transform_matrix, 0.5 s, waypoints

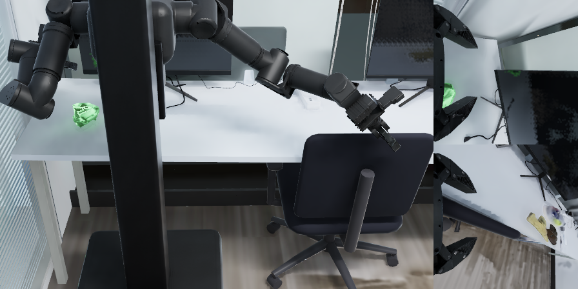R -91 -857 112, 41 -55 -73, -88 -44 -16, 103. L 274 332 211, 81 -20 -56, -25 -97 -2, 108. Camera -1642 -284 1131, 83 1 -56, 1 -100 0
right matrix: 0.235 -0.883 0.407 -0.091 -0.711 -0.442 -0.548 -0.857 0.663 -0.161 -0.731 0.112; gripper: 0.103
left matrix: 0.536 -0.249 0.807 0.274 -0.151 -0.968 -0.199 0.332 0.831 -0.016 -0.557 0.211; gripper: 0.108

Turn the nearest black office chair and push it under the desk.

right matrix: 0.153 -0.934 0.324 -0.113 -0.676 -0.338 -0.655 -0.838 0.721 -0.118 -0.683 0.188; gripper: 0.108
